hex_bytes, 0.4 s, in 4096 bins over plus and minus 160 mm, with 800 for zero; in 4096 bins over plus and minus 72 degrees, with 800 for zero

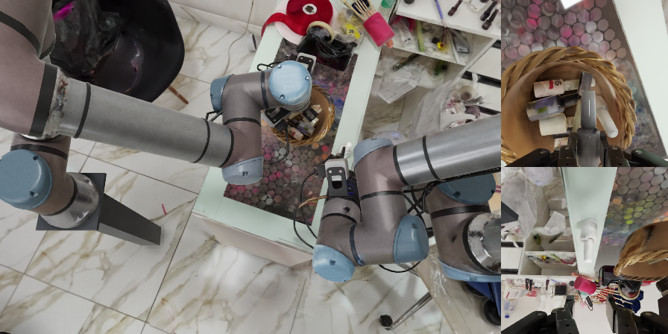R 251 746 289, 32 39 86, -94 2 34, 38. L 134 790 457, 20 90 38, -67 -17 73, 26. Camera 897, 1 95 33, 100 -1 0

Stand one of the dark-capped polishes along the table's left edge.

8008008008008008009147C09E283A93375F4D1FFF
